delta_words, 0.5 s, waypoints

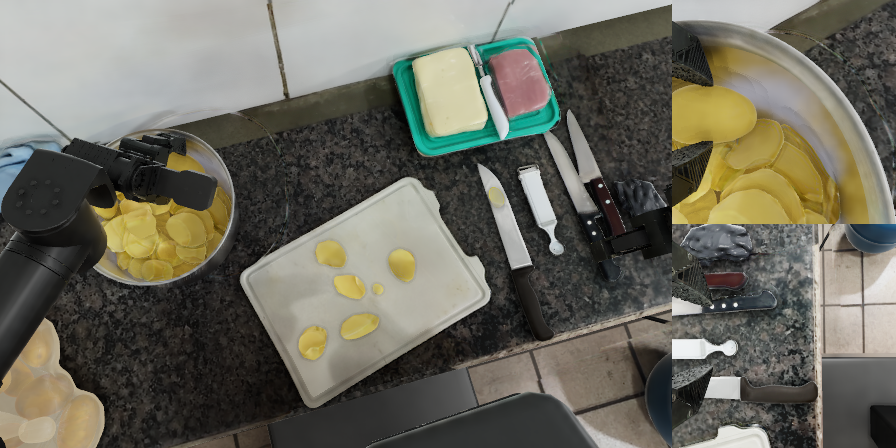R 416 796 140, 0 100 0, -97 0 -25, 56. L -270 883 290, 9 95 31, -29 32 -90, 52. Camera 958, 0 98 22, 100 0 0

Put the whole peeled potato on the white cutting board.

R right 0 open 1 L right 11 up 70 near 26 tipnear 1 cw 3 tipleft 2 close 22
